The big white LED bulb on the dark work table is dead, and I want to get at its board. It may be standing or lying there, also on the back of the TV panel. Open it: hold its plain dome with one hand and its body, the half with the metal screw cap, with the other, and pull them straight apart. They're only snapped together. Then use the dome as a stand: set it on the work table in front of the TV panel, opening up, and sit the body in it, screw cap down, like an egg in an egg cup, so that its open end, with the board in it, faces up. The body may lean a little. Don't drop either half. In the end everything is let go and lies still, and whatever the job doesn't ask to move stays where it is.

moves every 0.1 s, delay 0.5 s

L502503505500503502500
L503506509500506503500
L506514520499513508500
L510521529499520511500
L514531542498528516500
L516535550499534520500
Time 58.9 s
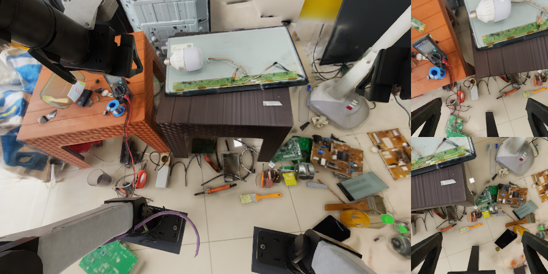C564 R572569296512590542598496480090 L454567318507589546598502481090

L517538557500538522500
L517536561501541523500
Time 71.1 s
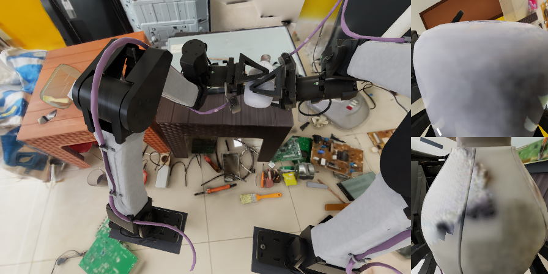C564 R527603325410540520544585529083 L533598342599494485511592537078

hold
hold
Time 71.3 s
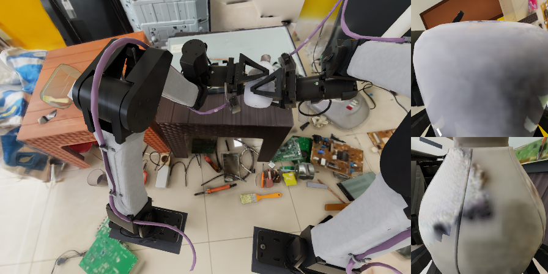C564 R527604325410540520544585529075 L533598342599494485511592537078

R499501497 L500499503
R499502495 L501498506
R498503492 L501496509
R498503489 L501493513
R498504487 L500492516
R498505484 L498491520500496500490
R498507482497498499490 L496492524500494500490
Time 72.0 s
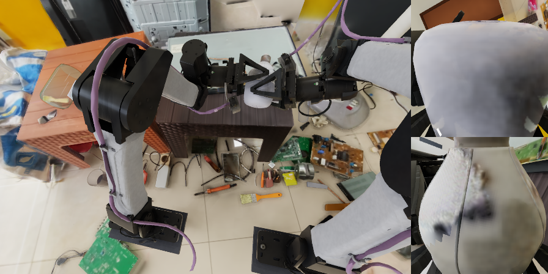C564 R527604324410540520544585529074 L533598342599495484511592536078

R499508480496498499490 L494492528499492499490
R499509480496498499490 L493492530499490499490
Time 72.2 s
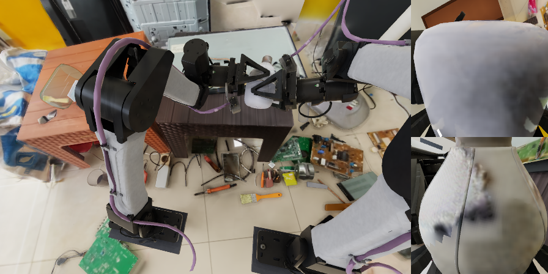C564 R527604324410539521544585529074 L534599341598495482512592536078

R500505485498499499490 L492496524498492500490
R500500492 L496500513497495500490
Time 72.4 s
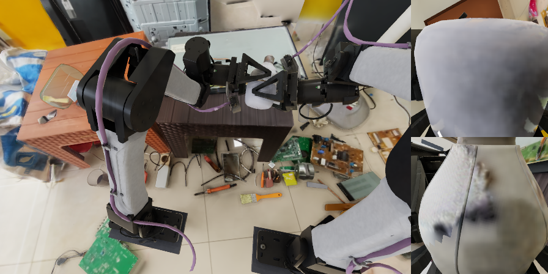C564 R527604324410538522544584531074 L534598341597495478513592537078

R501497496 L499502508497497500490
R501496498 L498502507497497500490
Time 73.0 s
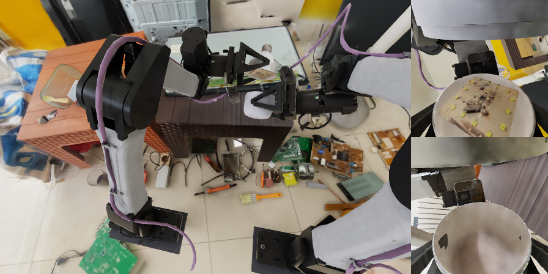C564 R526607318410539519543586528074 L533595347598495482512591539078

L498500504
L499500503
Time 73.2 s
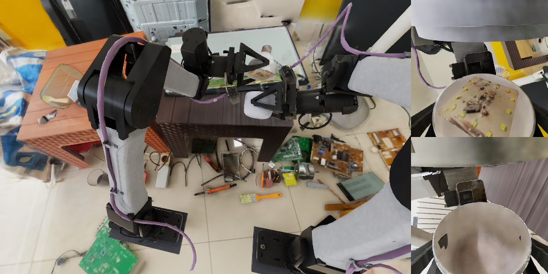C564 R526606318410539519543586528074 L533595347598495482512592538078

hold
hold
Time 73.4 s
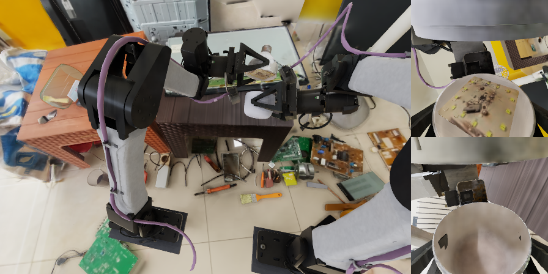C564 R527606317410539520543585529074 L533596348598495483511592537078

hold
hold
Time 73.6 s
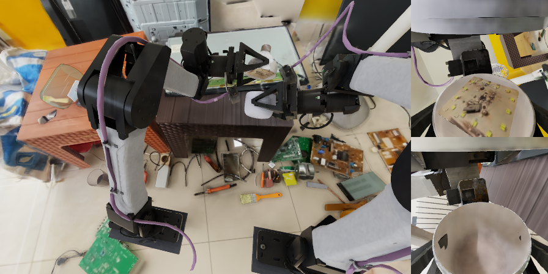C564 R527606317410539520544585529074 L533595348599495484511592538078

R503500501502501499490 L494500501496499501490
R507499501505502497490 L487500502493497501490
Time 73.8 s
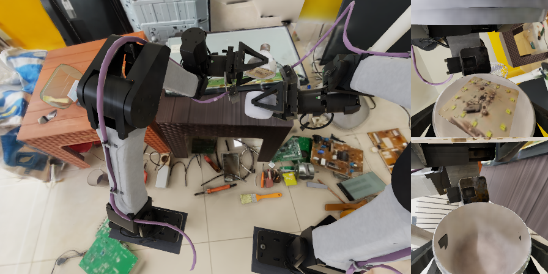C564 R527606317410539520544585529074 L532595349599495485511592538078

R508501505513503494490 L476500504484495502490
R508503512520502492490 L468499502477493503490
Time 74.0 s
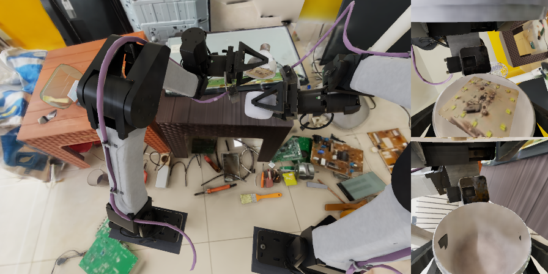C564 R527606317410539520544585529074 L533595349599495485511592537078

R505508523530501488490 L464495499469492503490
R503512534538501486490 L464487495464491503490
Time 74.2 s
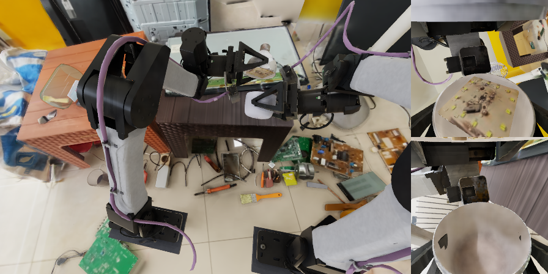C564 R527606317410539520544585529074 L532596349599495485511592537078

R499516542544500485490 L471482490459493503490
R495515549548499484490 L477483487455494502490
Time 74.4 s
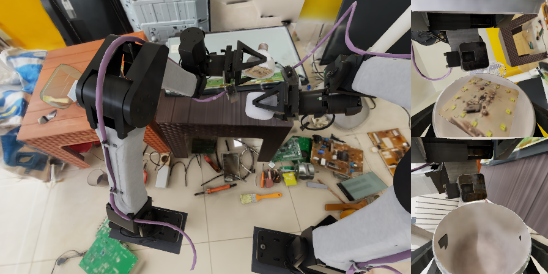C564 R528606316411540521545584530074 L530596350599495487509594533078

R493514551551499485490 L482488485451496502490
R494516549551500486490 L484493483448496501490
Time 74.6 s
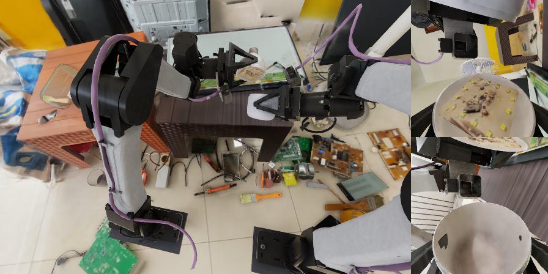C564 R529607317413541526548579537074 L525600351600496493505598519078

R496523541545502489490 L484494483447496501490
R498523534542503490490 L484493483447495500490
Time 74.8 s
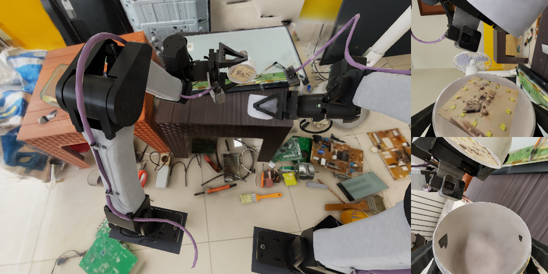C564 R529610320415542533553569548074 L518600351600497499503600501078

R499516527537503493490 L484492483448495499490
R500511521532503494490 L484493483448494499490
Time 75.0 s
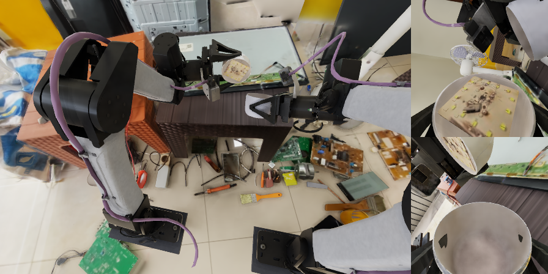C564 R528614325418541540557554562074 L514598349600498503502598480078

R500504516525502496490 L484494482448494498490
R499504511517502497490 L484494482448494497490
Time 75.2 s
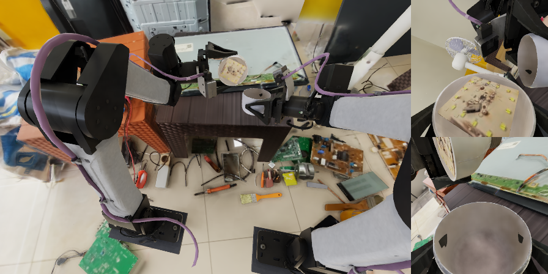C564 R527619330420537548559536572074 L512599346600500506502590456078

R499504508510502499490 L486495483453495497490
R498505506506502500490 L488496484459496497490
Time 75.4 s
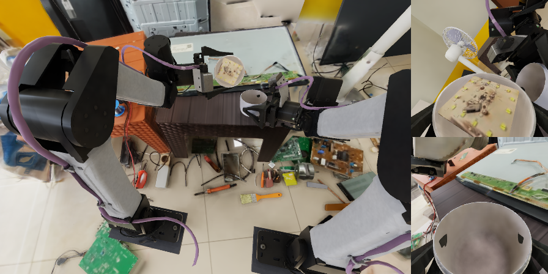C564 R527625334422532553561522576074 L509598343600502509504575434078

R497504504503501500490 L492496486469497497490
R497505503 L494497487477498498490
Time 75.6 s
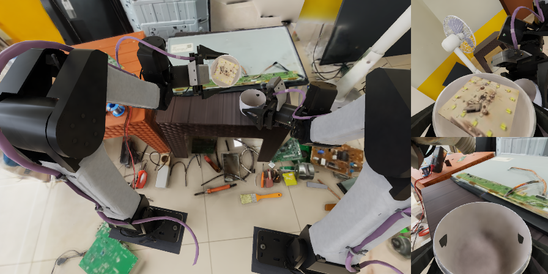C564 R527627337423526558562509578074 L507598340599505512508556418078

R497505502 L497497489486500499490
R497505502 L498495491493501499490
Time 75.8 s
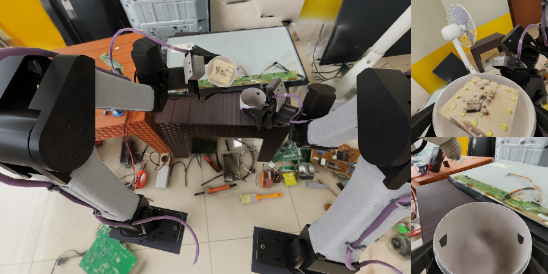C564 R528627338424523560562502578074 L504597337599507515512534407078

R497504502 L499495491
R498504501 L499493492
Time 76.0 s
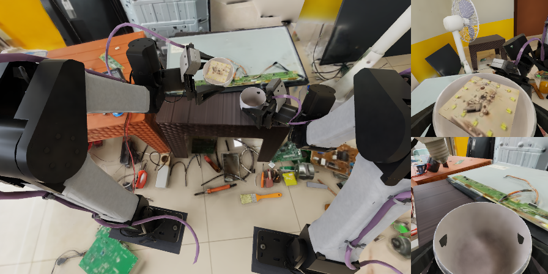C564 R528627339424522561563499578074 L502596335598509517515514402078

R499504501 L500493492503501499490
R500504500 L500493492504501499490
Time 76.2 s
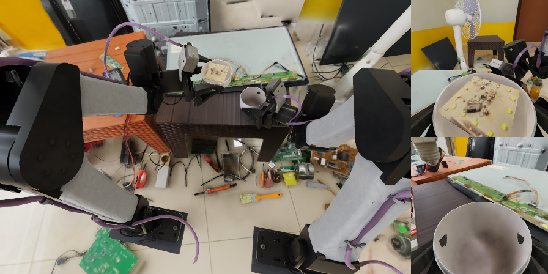C564 R528627339424522562563499578074 L502596333598510517517501401078

R500504500 L500493493504502499490
R500503500 L500494496504501499490
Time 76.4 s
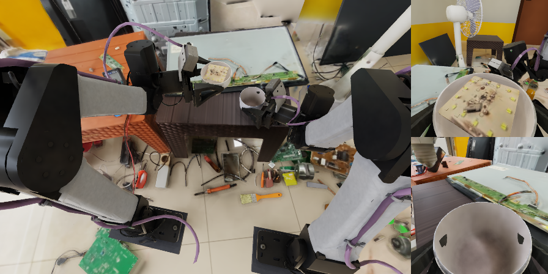C564 R528627339424521562563498578074 L501596333598511517518496402078

R500503500 L500496497503501500490
R500503500 L500498497
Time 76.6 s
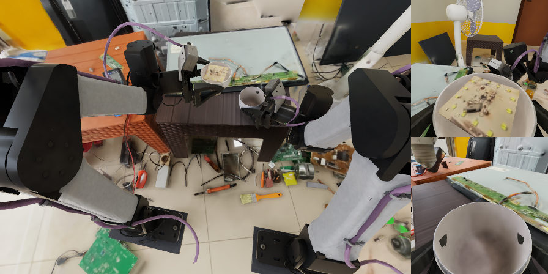C564 R527627340424520562563497578074 L501596333598511517518494402078

R500503500 L500499498
R500503499 L500501498
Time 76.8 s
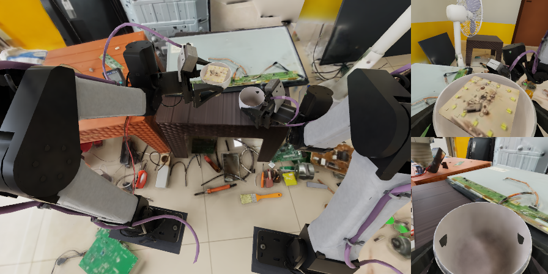C564 R527628340424520562563497578074 L501596332598511517518495402078

R500503499 L500502499
R500503499 L500502499
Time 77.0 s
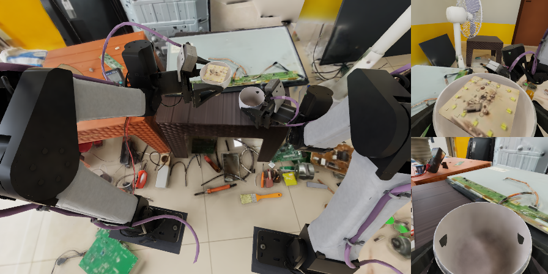C564 R527628340424520562563497578074 L501595332598510517518496402078

R500502500 L500502500
hold
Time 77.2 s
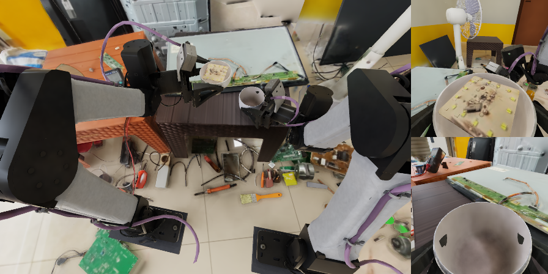C564 R527628340424520562563497578074 L501594331598510517518497402078

R500502500
R500502499
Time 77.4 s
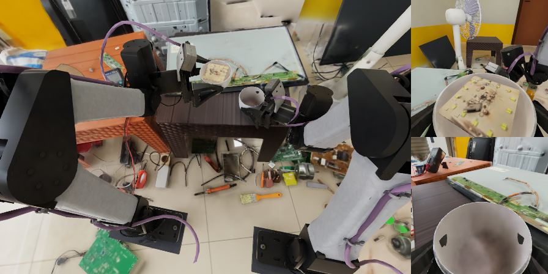C564 R527628340424520562563497578074 L501594331598510517517498402078

R500502499
hold
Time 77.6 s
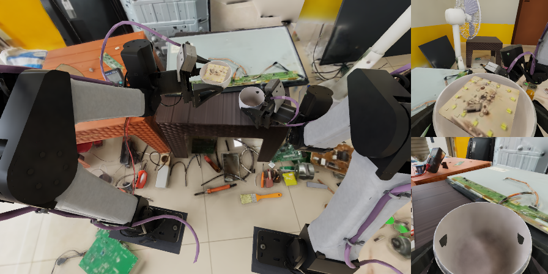C564 R527628340424520562563497578074 L501594331598510517517498401078

R500501499499500500516
R500500499500500500516
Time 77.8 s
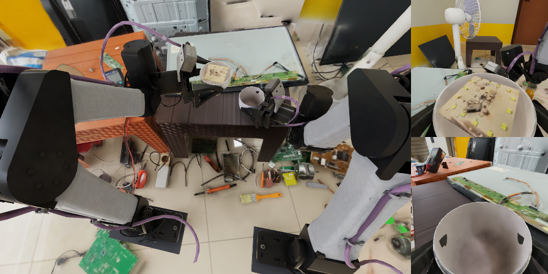C564 R527628340424520562563498578074 L501594331598510517517498401078

R500499499500500500513
R500493501
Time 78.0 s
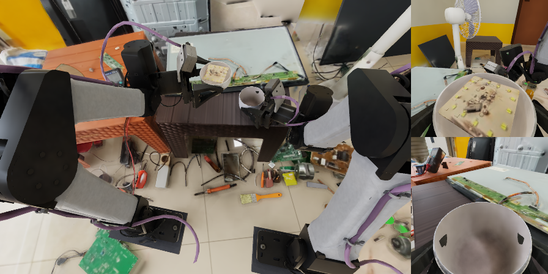C564 R527628340424520562563498578074 L501594331598510517517497401078

R506491496
R512488492
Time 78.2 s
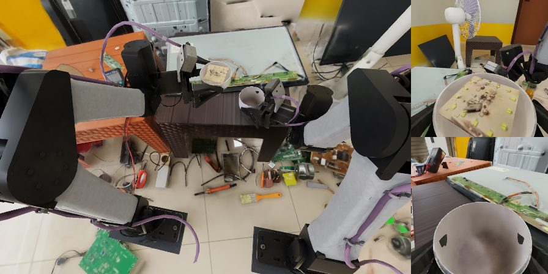C564 R527628340424520562563498578075 L501594331598510517517497401078

R525479482 L505501501
R536469472 L511501502
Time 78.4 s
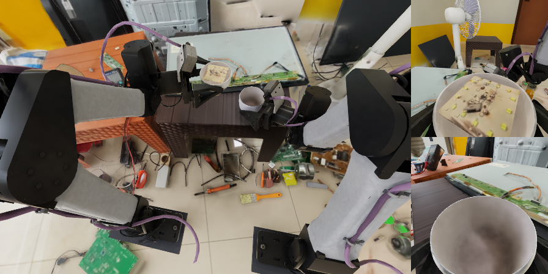C564 R527629339425522562563500577088 L501594331598510517517497401078

R542459468503499501500 L523503504
R539450468506497500500 L534505507
R525451473509494500500 L546508511499499499490
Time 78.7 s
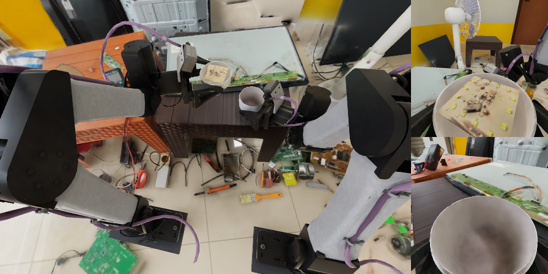C564 R527630339425522562563499578089 L501594331598510517517497401078

R516459477509493500500 L553507516499497499490
R506471485508493500500 L550504518500496499490
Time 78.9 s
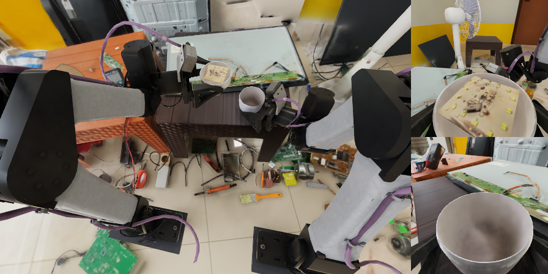C564 R531629337425524562564501577089 L501594331598510517517498401078

R501476492509494500500 L545501518501495498490
R500475497510495499500 L532500517501494498490
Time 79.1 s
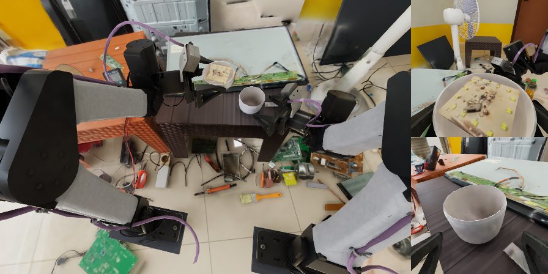C564 R539626332428525564567505574089 L505594330598510515515498401078

R501473500512496498500 L524501516501494499490
R502472502513497498500 L514500513501495499490
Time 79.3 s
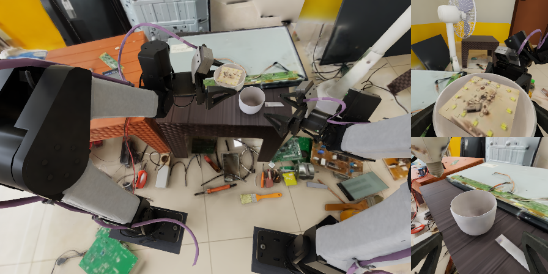C564 R544621328428525564567505574089 L512597330599511513513497401078

R503471503514497497500 L508499511501496499490
R503474503513498497500 L505500509500496499490
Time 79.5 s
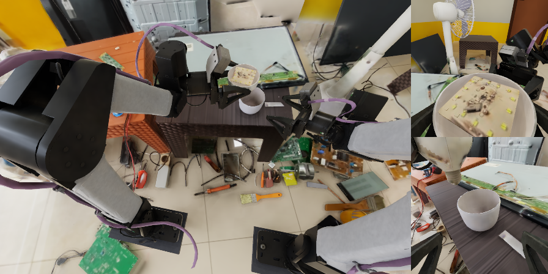C564 R545620326426526562566508575089 L521598331599511511512496401078

R503482503510498498500 L504501507500497499490
R502492502505499499500 L504501506
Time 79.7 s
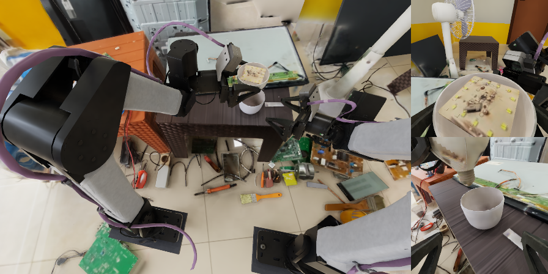C564 R544621325425526561565510576089 L526598332599510512512496401078

R501498501 L505501505
L504501504
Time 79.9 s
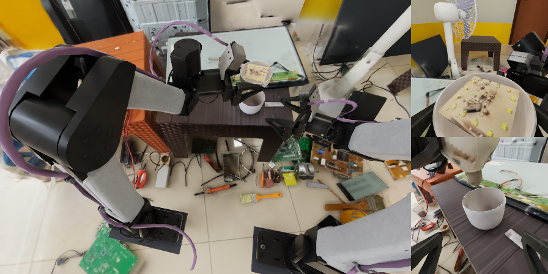C564 R544620325425525561564508576089 L527598333598510514514497401078

R500502501 L503499503
R500502501 L501498502
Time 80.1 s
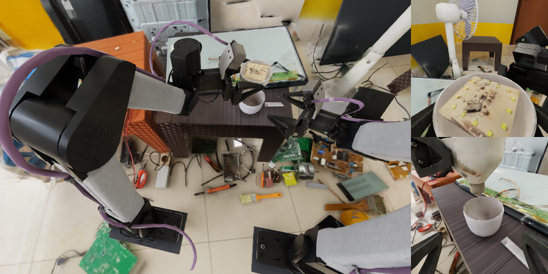C564 R544615325424522561563502577089 L527598334598510515515497401078

R500502500
R500502500
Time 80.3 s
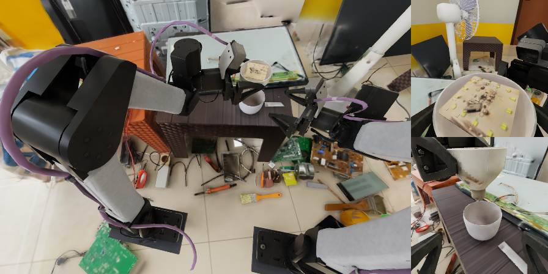C564 R545614326424520561563499578089 L527598334598510516516497401078

R500502500
R500502500
